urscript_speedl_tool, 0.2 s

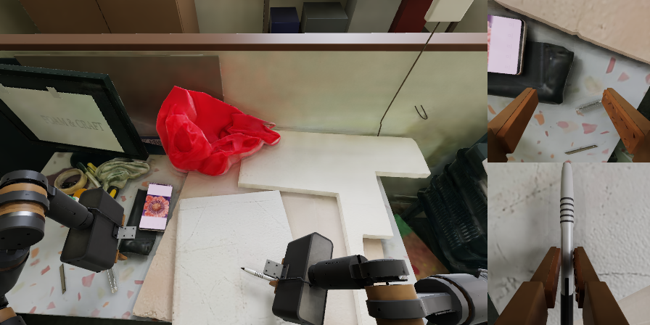R 55 561 106, -38 91 13, 34 1 94, 9. L -302 555 182, 8 100 2, 14 1 -99, 49. Base. Camera 646, -2 79 61, 100 3 0

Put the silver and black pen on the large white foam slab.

speedl(in_tool([-0.119, 0.205, -0.062, -0.44, 0.00, 0.96]), a=5) # right
rq_move(240) # right
speedl(in_tool([0.000, 0.000, 0.000, 0.00, 0.00, 0.00]), a=5) # left
rq_move(85) # left
set_base([0.000, 0.000, 0.01])
